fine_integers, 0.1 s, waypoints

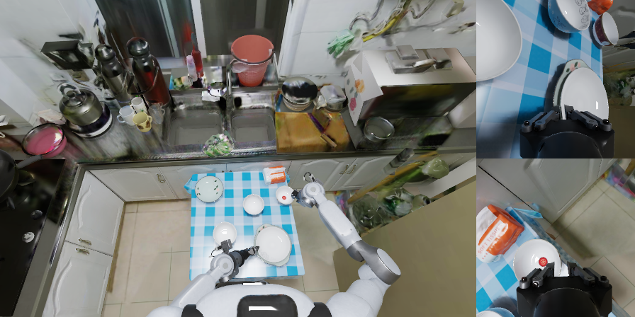R 540 -282 71, 26 3 -97, -63 -75 -19, 24. L 302 -68 39, 36 -58 -73, 13 -75 65, 10. Camera 76 44 1363, 49 -2 -87, -3 -100 1
53989,-28180,7065,-28099,10536,-3529,2414,30201,-6763,3875,24080,3252,3954,979

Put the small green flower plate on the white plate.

54028,-27866,5173,-28084,10574,-3566,2538,30000,-5321,5276,24059,3283,3936,1067
